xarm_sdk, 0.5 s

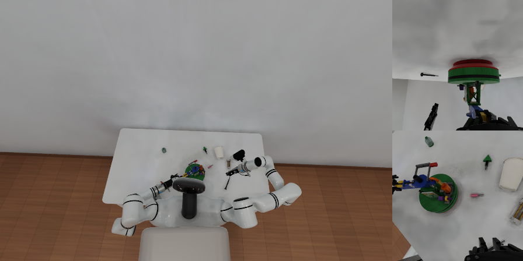R 300 -250 147, 10 42 -90, 63 -73 -27, 19. L 269 64 120, 52 -82 -24, 84 54 -2, 10. Camera -149 -22 1473, 50 0 -86, 1 -100 1
right.set_servo_cartesian([300.0, -250.3, 147.3, -163.0, -19.6, 34.9])
right.set_gripper_position(255)
left.set_servo_cartesian([269.0, 64.1, 119.8, -176.1, 76.3, 126.2])
left.set_gripper_position(132)

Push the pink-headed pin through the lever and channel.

right.set_servo_cartesian([321.9, -220.8, 123.3, -162.6, -10.4, 16.1])
right.set_gripper_position(332)
left.set_servo_cartesian([268.9, 63.8, 119.9, -175.7, 76.3, 126.6])
left.set_gripper_position(0)
